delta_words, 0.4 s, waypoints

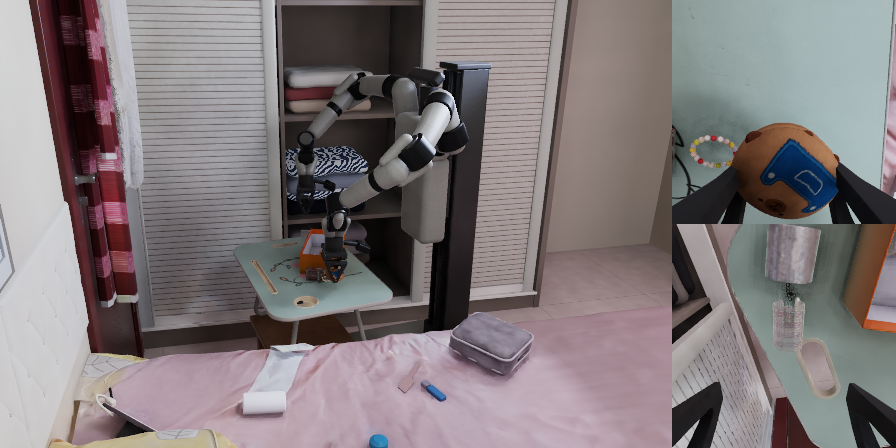R -112 718 2145, -1 100 4, -1 4 -100, 78. L -7 783 1680, -1 100 1, 18 1 -98, 47. Camera 851, 0 34 94, 100 0 0

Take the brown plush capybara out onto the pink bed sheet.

R near 1 tipaway 0 open 1 L right 8 down 36 near 37 tipaway 0 close 45
